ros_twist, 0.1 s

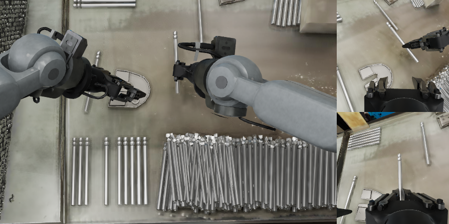R 591 -77 62, 44 32 -84, 3 -94 -35, 11. L 530 19 98, 15 -54 -83, -59 -72 36, 57. Camera 112 -49 1229, 31 -1 -95, -2 -100 0

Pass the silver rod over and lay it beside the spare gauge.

right_twist: {linear: {x: 0.251, y: -0.107, z: -0.072}, angular: {x: -0.89, y: -0.07, z: -0.07}}
right_gripper: {position: 0.000}
left_twist: {linear: {x: 0.013, y: 0.020, z: -0.047}, angular: {x: 0.13, y: -0.40, z: -1.08}}
left_gripper: {position: 0.057}
